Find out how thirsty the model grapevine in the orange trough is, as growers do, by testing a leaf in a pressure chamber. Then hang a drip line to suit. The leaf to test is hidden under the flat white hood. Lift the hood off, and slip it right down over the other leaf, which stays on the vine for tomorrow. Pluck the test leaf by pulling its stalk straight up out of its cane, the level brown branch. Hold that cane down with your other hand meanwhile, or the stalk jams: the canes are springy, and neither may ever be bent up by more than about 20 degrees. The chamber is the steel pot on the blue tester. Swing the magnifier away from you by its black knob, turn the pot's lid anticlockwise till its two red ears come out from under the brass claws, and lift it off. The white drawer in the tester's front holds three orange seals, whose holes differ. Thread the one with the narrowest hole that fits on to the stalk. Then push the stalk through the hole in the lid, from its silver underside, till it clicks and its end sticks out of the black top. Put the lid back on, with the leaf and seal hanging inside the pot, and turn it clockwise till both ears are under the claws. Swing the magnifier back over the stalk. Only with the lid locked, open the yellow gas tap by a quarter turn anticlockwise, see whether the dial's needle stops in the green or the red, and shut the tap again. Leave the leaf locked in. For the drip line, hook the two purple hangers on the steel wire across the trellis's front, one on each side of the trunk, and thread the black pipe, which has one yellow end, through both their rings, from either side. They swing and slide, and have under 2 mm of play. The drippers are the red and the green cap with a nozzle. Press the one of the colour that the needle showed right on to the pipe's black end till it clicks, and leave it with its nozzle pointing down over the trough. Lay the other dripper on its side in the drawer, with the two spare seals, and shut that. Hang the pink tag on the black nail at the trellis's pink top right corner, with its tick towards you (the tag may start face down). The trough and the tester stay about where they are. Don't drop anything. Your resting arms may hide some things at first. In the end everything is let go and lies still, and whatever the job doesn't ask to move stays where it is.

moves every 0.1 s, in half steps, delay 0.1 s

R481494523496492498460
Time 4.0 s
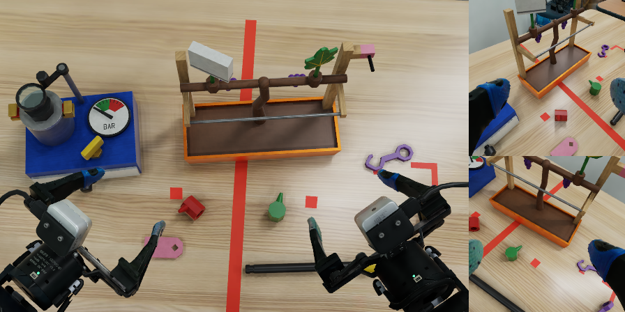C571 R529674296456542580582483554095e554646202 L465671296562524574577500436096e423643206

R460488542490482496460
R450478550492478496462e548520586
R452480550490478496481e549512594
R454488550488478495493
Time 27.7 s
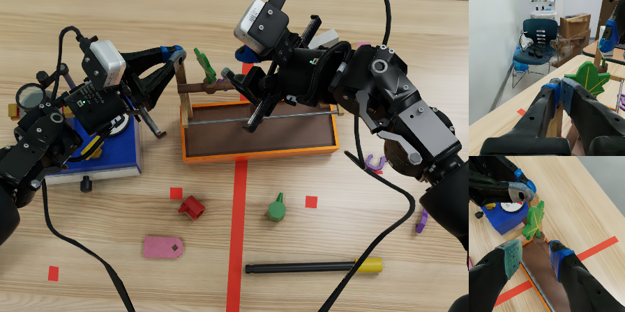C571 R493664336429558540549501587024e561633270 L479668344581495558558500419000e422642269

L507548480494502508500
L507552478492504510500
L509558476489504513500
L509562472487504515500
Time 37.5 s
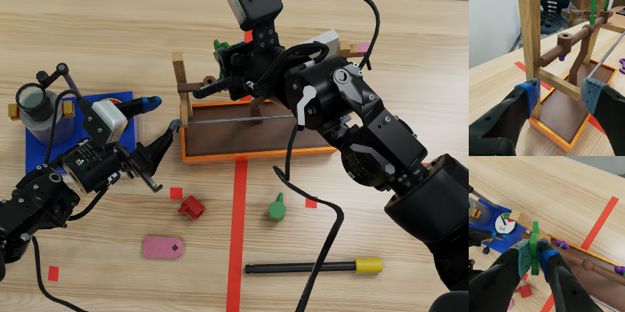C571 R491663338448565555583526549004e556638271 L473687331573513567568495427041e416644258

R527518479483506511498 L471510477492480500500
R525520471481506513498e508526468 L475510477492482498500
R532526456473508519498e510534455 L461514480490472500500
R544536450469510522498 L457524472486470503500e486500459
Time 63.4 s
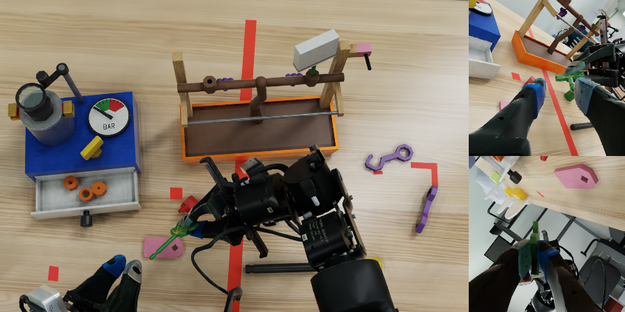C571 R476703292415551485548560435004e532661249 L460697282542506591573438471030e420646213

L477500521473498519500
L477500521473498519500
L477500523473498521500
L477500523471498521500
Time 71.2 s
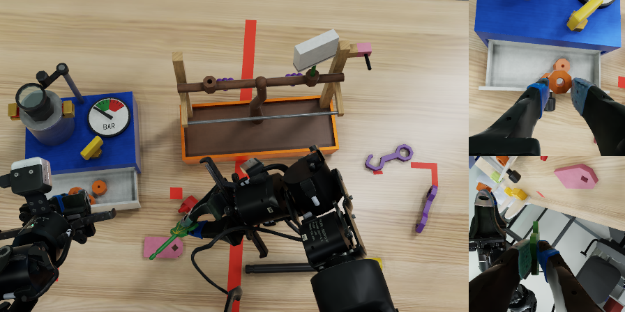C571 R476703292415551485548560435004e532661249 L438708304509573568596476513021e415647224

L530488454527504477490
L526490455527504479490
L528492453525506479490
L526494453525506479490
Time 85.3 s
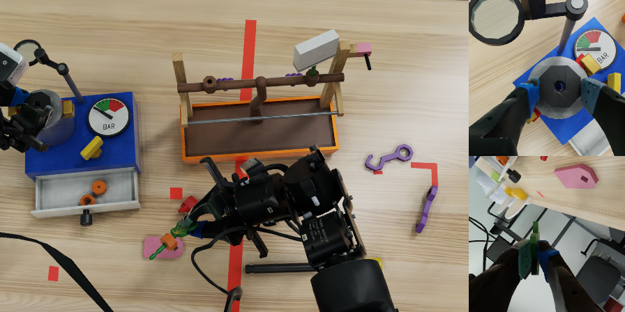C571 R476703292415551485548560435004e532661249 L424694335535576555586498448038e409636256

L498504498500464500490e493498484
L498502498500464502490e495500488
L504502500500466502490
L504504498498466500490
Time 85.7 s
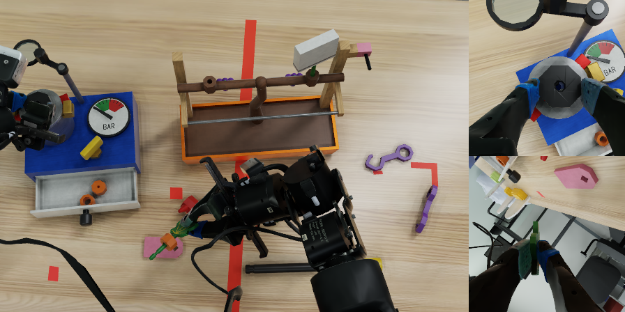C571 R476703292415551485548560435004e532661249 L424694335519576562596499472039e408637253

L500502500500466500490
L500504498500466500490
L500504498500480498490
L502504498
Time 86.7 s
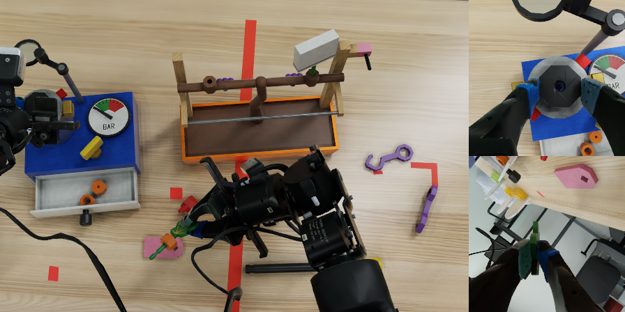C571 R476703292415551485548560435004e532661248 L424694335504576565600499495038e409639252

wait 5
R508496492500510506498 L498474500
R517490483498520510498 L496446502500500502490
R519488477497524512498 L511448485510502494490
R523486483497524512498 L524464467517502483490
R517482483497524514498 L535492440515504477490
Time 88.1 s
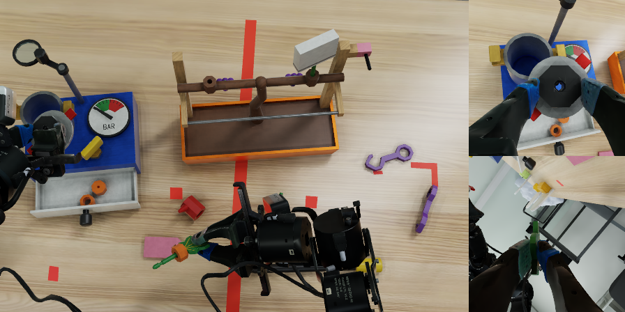C571 R481698286408538505522562425004e532663231 L431687323516564575598480495038e403633238

R498494504 L532500452513502479490
L536504448509504480490
L538492448519502475490
L534500452511504479490e518512451
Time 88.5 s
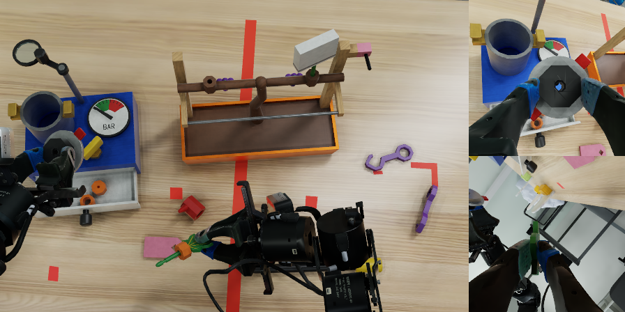C571 R481698286408538506521563425004e531663231 L436686314525552582594468492038e403632229

L532506450509502480490e523518447
L533496446519500475490
L530502452513502481490
L530504452511502481490
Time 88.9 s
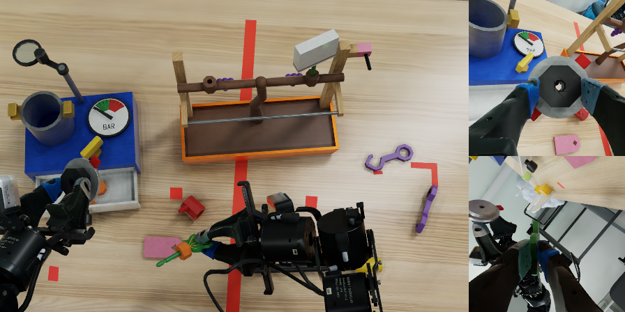C571 R481698286408538506521563425004e531663231 L443687304532539586588455487038e407634219

L535498444517502475490
L528504453509502480490
L528506451509502482490
L533496446519502475490
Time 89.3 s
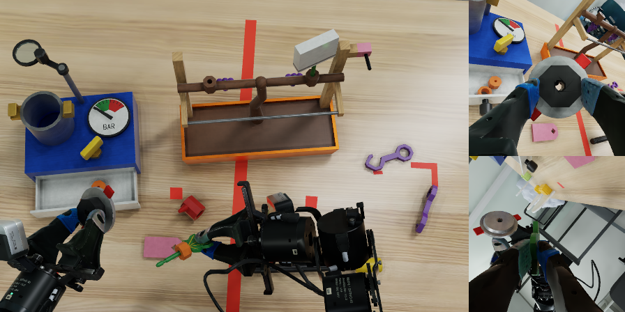C571 R481698286408538506521563425004e531663231 L448687295537525589581444482038e411636213

L528506453511502479490
L528506453511500479490
L532496450517500475490
L530502456511502479490
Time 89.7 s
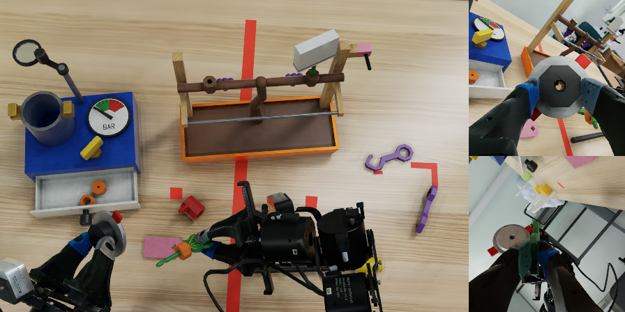C571 R481698286408538506521563425004e531663231 L454686285540508591572436474038e416638208

L520502467509502486490
L521500469509502486490
L523502471507502486490
L517498479507500488490e501512512
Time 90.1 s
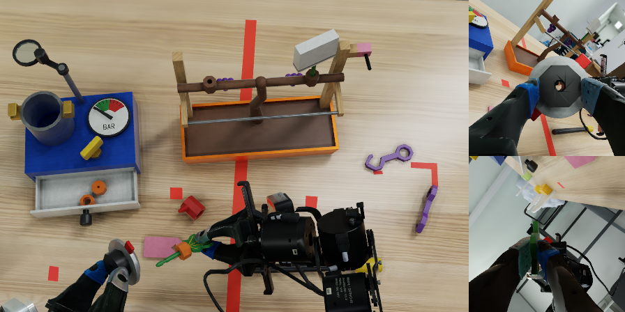C571 R481698286408538506521563425004e531663231 L458687277541498591565430470038e420641206

L513498485508500490490e493510518
L512498491504504494490
L510500500
L514498503504502498490
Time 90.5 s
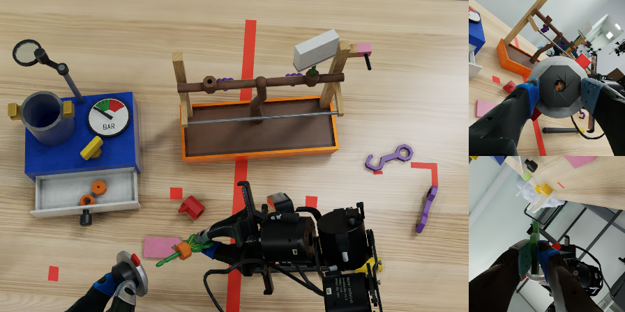C571 R481698286408538506521563425004e531663231 L461688274539493592561428468038e421643207

L516500505506502496490
L516500505506502496490e497514520
L516500503e493512522
L512498503
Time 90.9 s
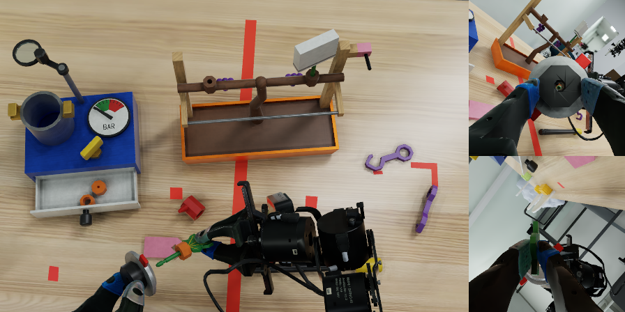C571 R481698286408538506521563425004e531663231 L464688274540490591560427466038e422645209

L502496504
L500496504
L500496504
L500496504
L502496504
hold
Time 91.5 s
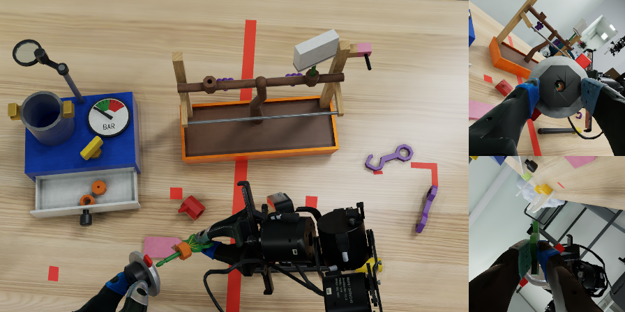C571 R481698286408538506521563425004e531663231 L464688274541490591560428466038e421645210

hold
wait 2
L506502504500502496490
L512506509500504494490
L512508509
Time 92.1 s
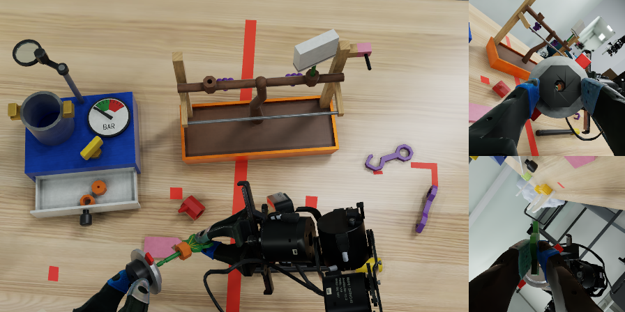C571 R481698286408538506521563425004e531663231 L465688275542489590558427464038e421646210

L510508508
L512508505e499508516
L512508507e497510518
L516506509
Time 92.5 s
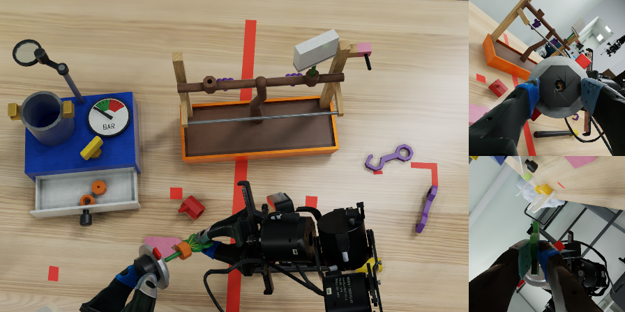C571 R481698286408538506521563425004e531663231 L467689277542489590557426465038e422648213

L514508509
L510506508
L510506506
L510506506
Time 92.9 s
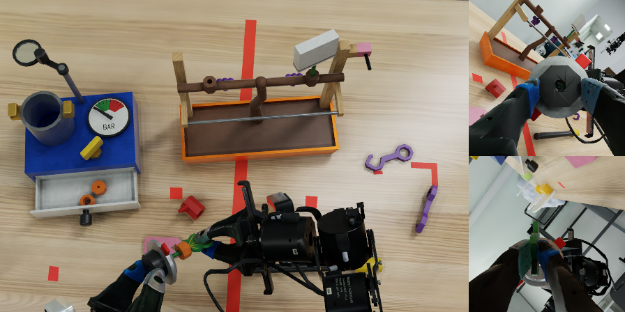C571 R481698286408538506521563425004e531663231 L469690278543489590557426464038e423649214

L514506507
L510506506e499506514
L510506506e497506516
L512504505
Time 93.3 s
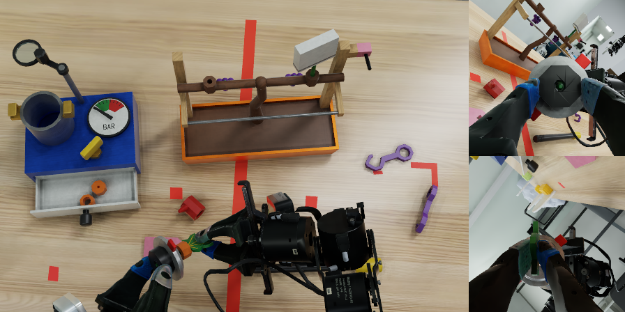C571 R481698286408538506521563425004e531663231 L472691280541489590557426465038e424651216

L506502504
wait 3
L500500502
L500498504
hold
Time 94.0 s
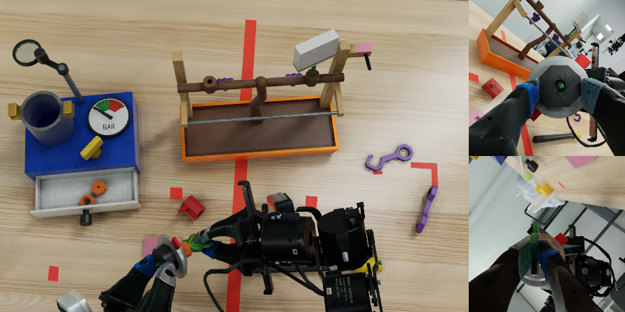C571 R481698286408538506521563425004e531663231 L473692280542489590557426464038e424651217

hold
R498500500500500500520
R500500500500500500520
R500500500500502500514
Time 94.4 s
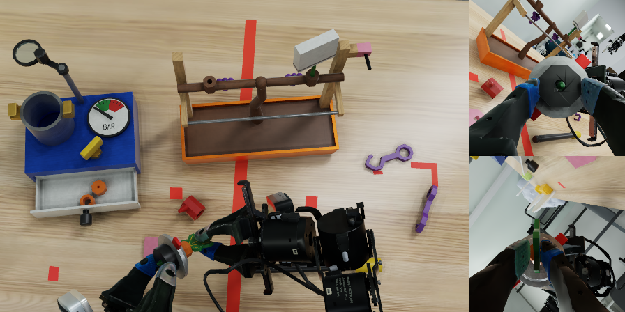C571 R481698286408538506521563425015e531663231 L473692280542489590557426464038e424651217

hold
hold
hold
hold
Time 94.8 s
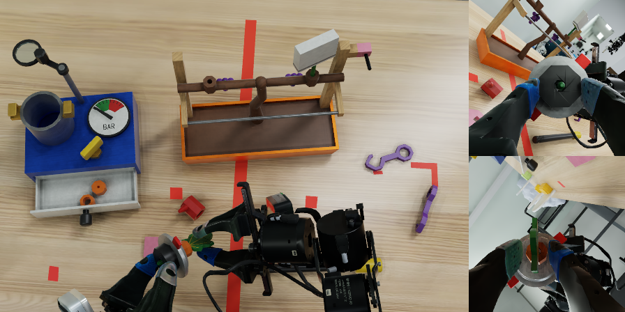C571 R481698286407537506521563425023e531663230 L473692280542489590557426464038e424651217

R522494499500500498500
R544488496
R554484495
R554482497
R546488502510496490500 L481494521493500512490
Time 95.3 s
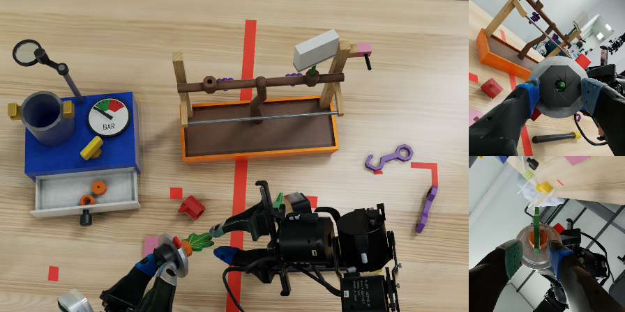C571 R488695286408538506521564426023e535663229 L473692280542489590557426464038e423651217

R542498508519494479500 L462486542483500523490
R528500507517494483500 L460480538489500519490e449464515
R530500505517494483500 L468480534489502519490e455464516
R536502506521494477500 L464482542483502525490
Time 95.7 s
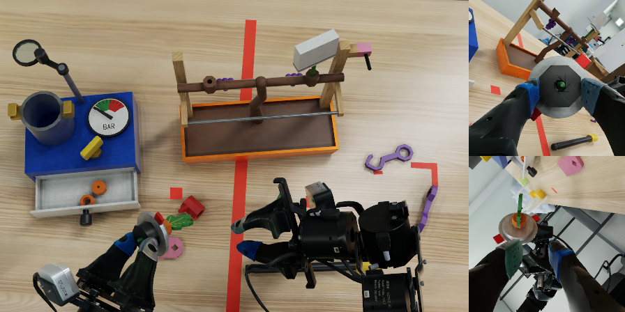C571 R495693287412546508529568433023e540662229 L466690288542503590567431471038e415645219

R532500506519494479500 L468476540489500519490
R530498505519494481500 L468476540489500519490
R536500506521492479500 L462480544483500523490
R530500505517494481500 L464478540491500520490
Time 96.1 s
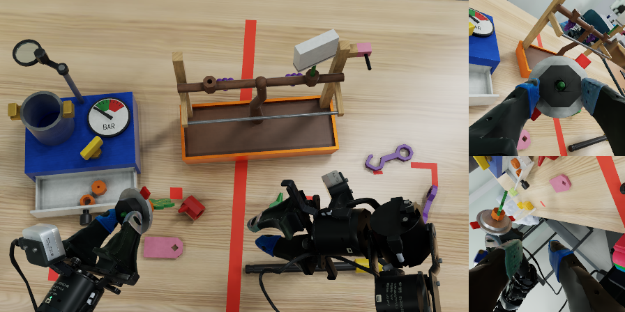C571 R501693288418557512542572445023e543661228 L459687296541521589577439479038e408638223

R532500506519494481500 L468476542491502520490
R534500506521492479500 L462478548485502523490
R534500508517496481500 L464470550493500520490e487476513
R532498508519496481500 L466472548491500520490e492486506
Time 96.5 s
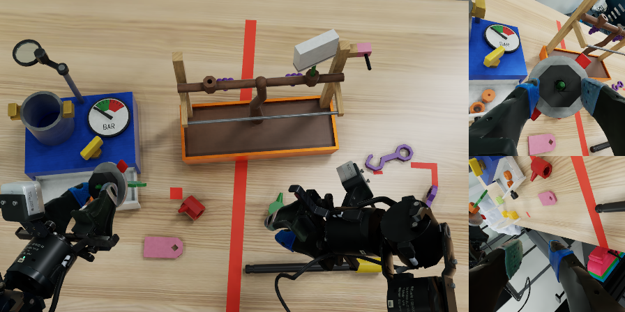C571 R507693290426565517554572457023e547660226 L451684305536537586586450485038e402630229

R538500508521494479500 L458476548485500523490
R532498506517494481500 L462480542489500521490
R532498506517494481500e530486491 L462474548493500522490e499500514
R534498506521492479500e531482486 L456478550487500525490e503510514
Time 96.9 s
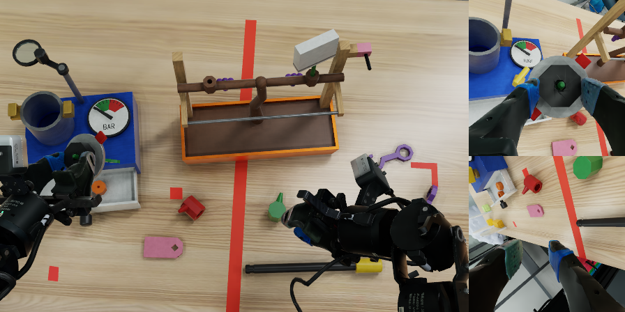C571 R514693292435572524565569468023e550658225 L444681312531551580592462489038e401627232

R528500503517492483500 L456474550493496520490
R526500501517492483500 L454474552491496522490
R536500504521492477500 L451478554485498527490
R530498505517494481500 L458478550493498520490e511526529
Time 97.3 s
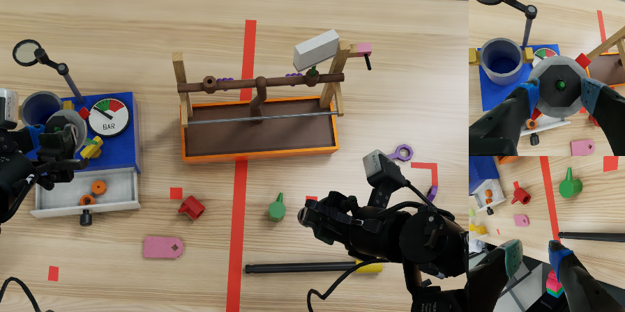C571 R520693293443576531575564482023e555656222 L437677321523564574597475492038e401629236

R528496507517496483500 L458476550493498520490e514528533
R532498506519494481500 L462482546487498519490
R530498505515494481500 L460474548491498518490
R518500501508498490500 L473484531496498510490
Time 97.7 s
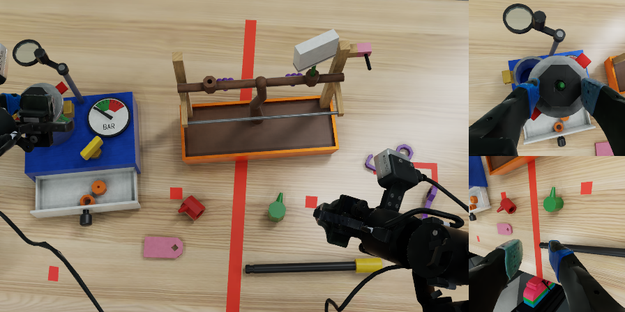C571 R526692294451578539583555492023e557654219 L429674329512573567599490493038e403632244

R522498505513496487500 L481500523496498508490
R530498507517494483500 L481516519492498510490
R530498505515494483500 L481512521494498510490
R518500501510496490500 L487506513
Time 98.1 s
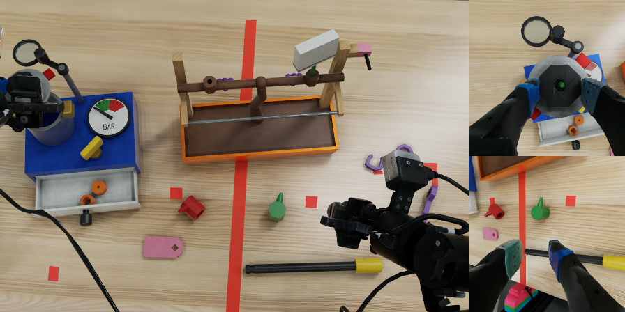C571 R530692296458578546588548500023e558652217 L425674334506576564600497493038e405633249

R514500501508498492500 L492500506
R516498503510498490500 L494500504
R518498503509496488500 L494500502
R518498501508496490500 L494500502
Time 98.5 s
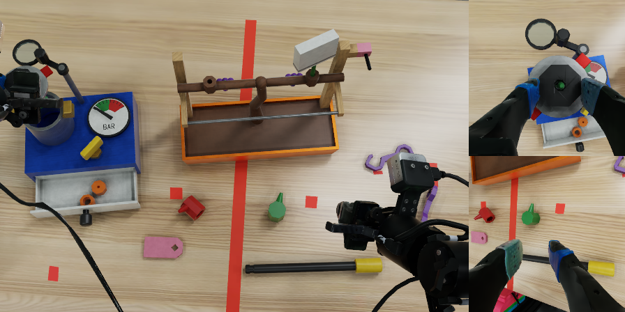C571 R533692296462578551591542504023e559651216 L424674335505577564600499494038e405634251

R518498503510496490500 L496500502
R516498503510496490500
R508500500504498494500
R504500500
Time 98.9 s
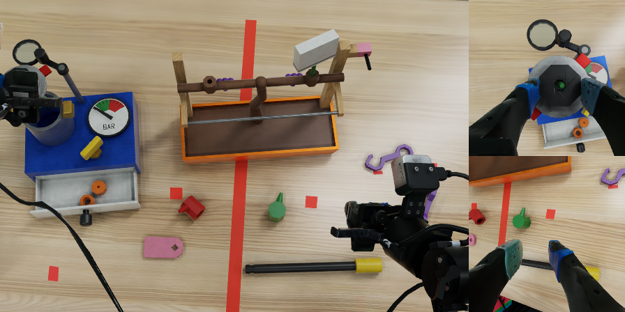C571 R536691297466577554593536509023e560650214 L424674335505577564600499494038e405634251

hold
hold
hold
hold
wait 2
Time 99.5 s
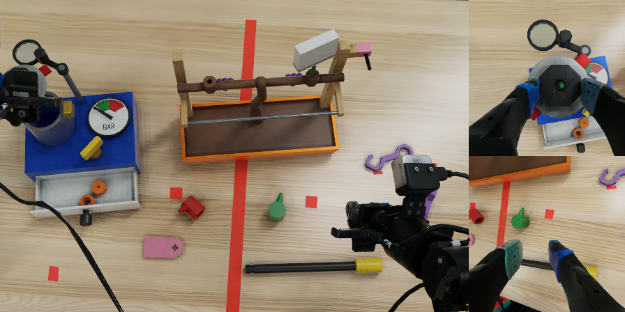C571 R536691297466577554593535509023e560649214 L423674335505577564600499494038e405634251

hold
L500520498
L500540496502500498490
L502544494
L500544490
L502534496
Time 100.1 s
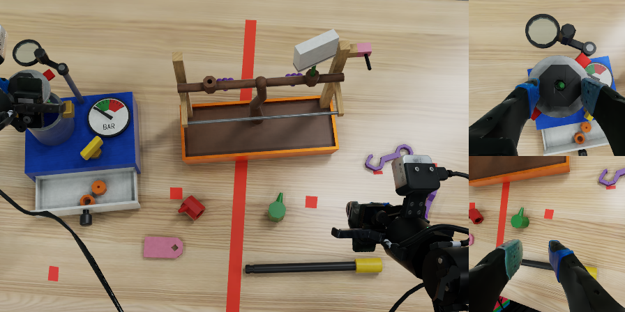C571 R536691297466577554593535509023e560649214 L424680335505576565600498494038e406636250

L500534496
L500536496
L500540496
L500536496
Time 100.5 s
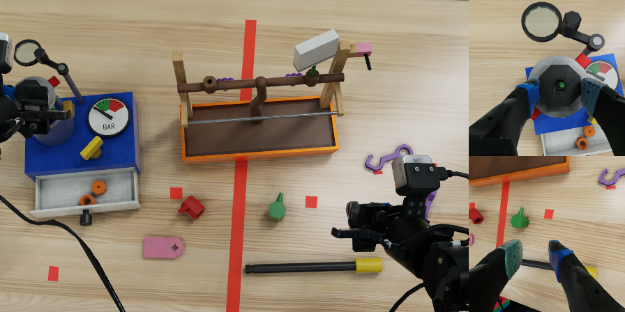C571 R536691297466577554593535509023e560649214 L423685336505575566600498494038e408638250

L500534494
L500528494
L500524494
L500520496
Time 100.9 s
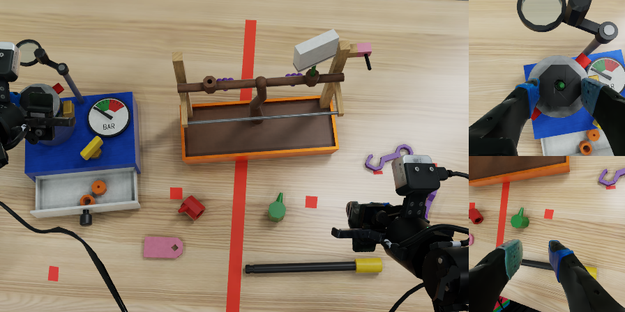C571 R536691297466577554593535509023e560649214 L423691336505575566600498494038e409640250

L500518494
L500518494
L500518494
L498512496498516500490
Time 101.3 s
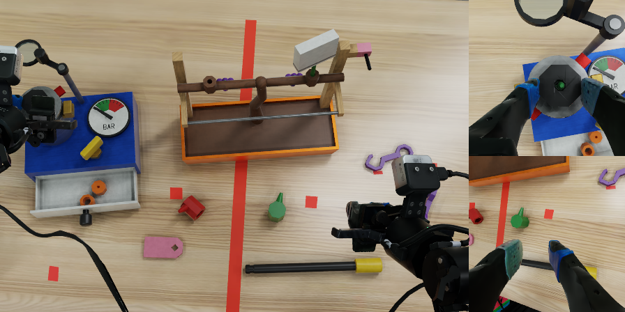C571 R536691297466577554593535509023e560649214 L423693336505575566600498494038e409641251

L498510494498530500490
L494512490496536502490
L494512490496536502490
L494514490494536502490
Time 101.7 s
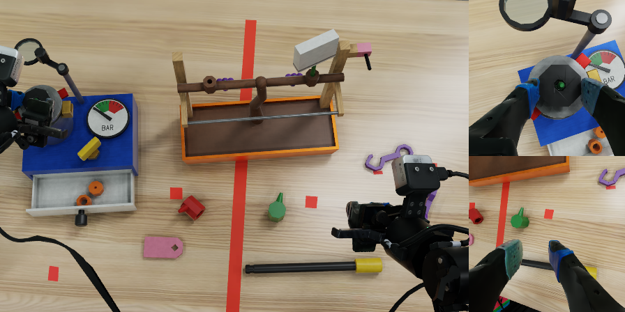C571 R536691297466577554593535509023e560649214 L424693336520574564596498473038e409639251

L496512490494536502490
L502508490496538502490
L506510490496540502490
L505510488494534502490
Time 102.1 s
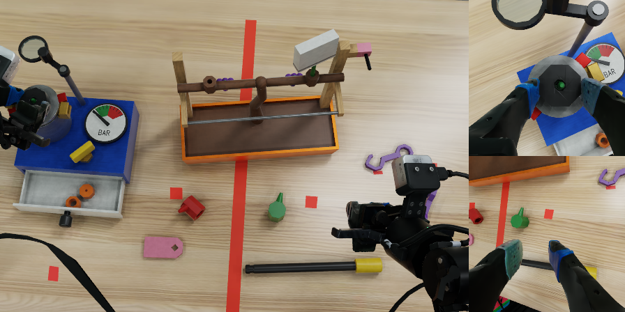C571 R536691297466577554593535509023e560649214 L423693337534574558587499451039e409638255

L499508486494526504490
L501506486496522502514
L505504488494522500514
L505506488494514500512
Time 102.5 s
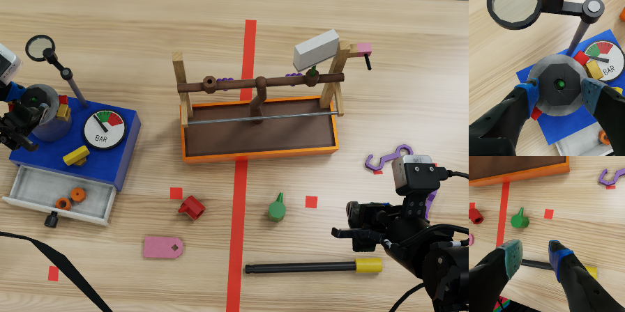C571 R536691297466577554593535509023e560649214 L423694336542575551578499438045e409635259

L494502494
L498502496
hold
hold
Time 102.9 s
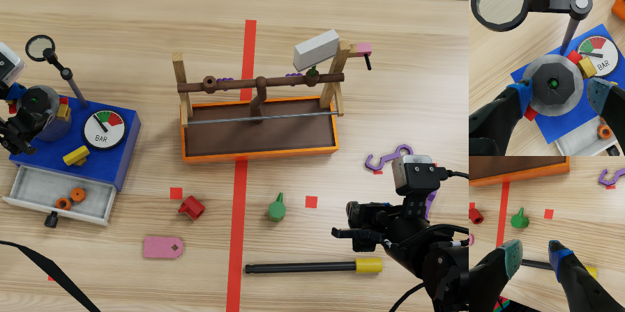C571 R536691297466577554593535509023e560649214 L424694335544576548575499434052e408631261

hold
hold
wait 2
L498504502500494500492
L496504506500488502492
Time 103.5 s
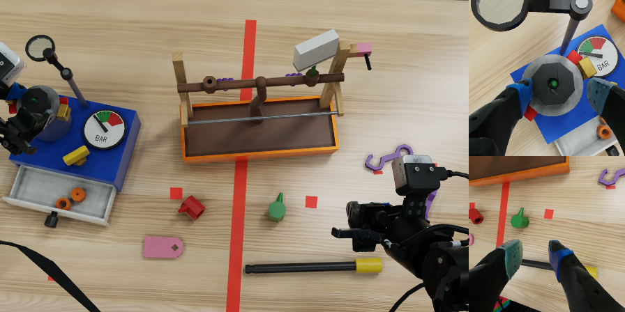C571 R536691297466577554593535509023e560649214 L424694336544576549576498435051e408631261

L496502510500486502495
L496502508498488500500
L498500506500492500500
hold
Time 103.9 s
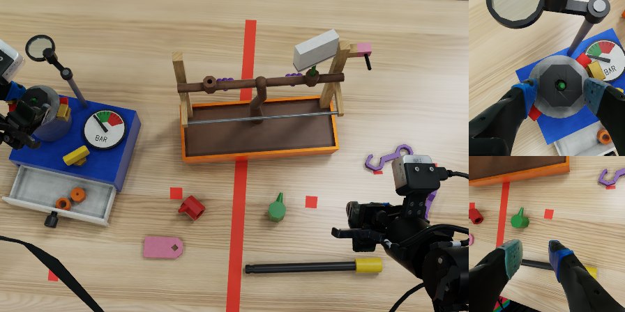C571 R536691297466577554593535509023e560649214 L423694337539576552581499441045e408632261

hold
hold
hold
L498498500500484500506
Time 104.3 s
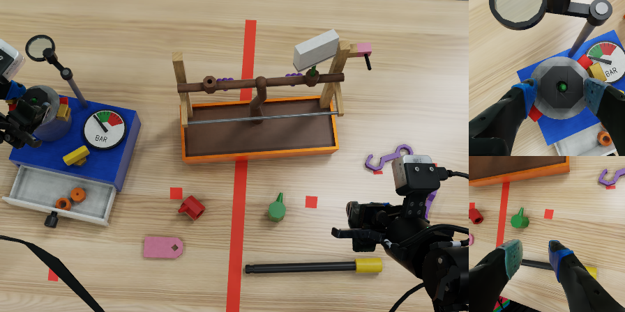C571 R536691297466577554593535509023e560649214 L423694337538576552581499442045e408632261

L496496500500470500506
L500498496500468502500
L502498496500466500500
L508500498500466498500
